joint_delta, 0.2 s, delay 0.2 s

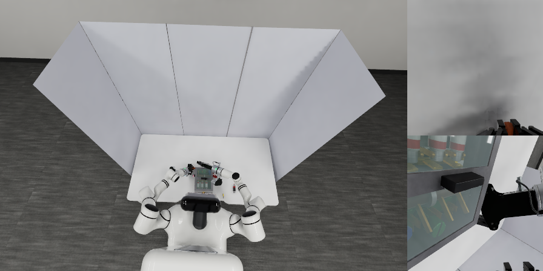R joints 26 115 -109 -57 104 35 150, 437 34 179, 45 80 -40, -30 56 78, 22. L joints -33 -112 123 59 -34 -33 238, 439 95 39, 49 -32 -81, 86 4 50, 14. Camera -82 -11 1504, 50 2 -87, 6 -100 1

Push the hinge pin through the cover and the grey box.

R500500500500500500500499 L500495498501513497489515
